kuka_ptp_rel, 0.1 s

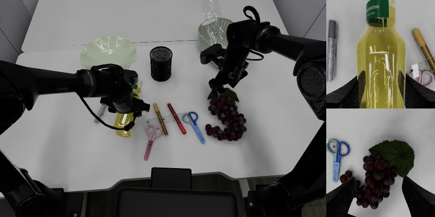R joints 19 108 -73 -1 63 -22, 329 -207 115, -1 -1 -100, 62 -78 0, 70. L joints -45 102 -54 19 36 -48, 274 101 72, 26 -1 -96, -17 -98 -3, 50. Camera -114 -1 697, 54 -1 -84, -1 -100 1

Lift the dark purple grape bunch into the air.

R: PTP_REL {A1 0.08, A2 -0.22, A3 0.44, A4 -0.20, A5 0.10, A6 0.17}
R: GRIP(69.7)
L: PTP_REL {A1 0.02, A2 -0.03, A3 -0.22, A4 -0.15, A5 0.17, A6 0.01}
L: GRIP(11.6)
